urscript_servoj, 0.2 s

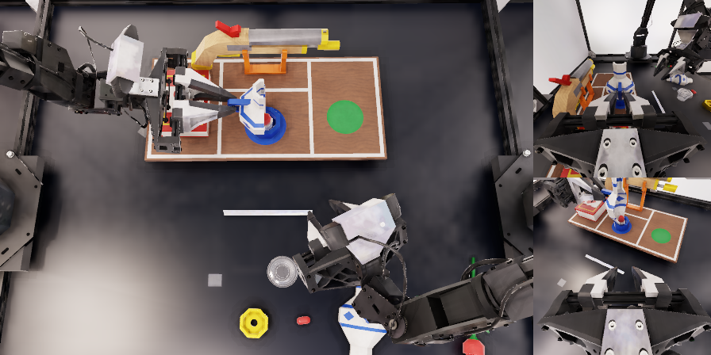R joints 28 18 31 -64 64 135, -9 -83 74, 71 37 -60, 45 -89 -1, 32. L joints 37 18 53 43 -65 -13, 150 59 110, -2 -98 -17, -100 2 0, 12. Camera -131 -2 693, 27 1 -96, 0 -100 -1
servoj([0.4847, 0.3199, 0.5458, -1.1196, 1.1136, 2.3505]) # right
rq_move(121) # right
servoj([0.6536, 0.3074, 0.9239, 0.7457, -1.1402, -0.2271]) # left
rq_move(205) # left

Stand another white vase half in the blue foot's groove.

servoj([0.4756, 0.2723, 0.5181, -0.9036, 1.1067, 2.3073]) # right
rq_move(120) # right
servoj([0.6529, 0.3068, 0.9248, 0.7447, -1.1404, -0.2268]) # left
rq_move(128) # left
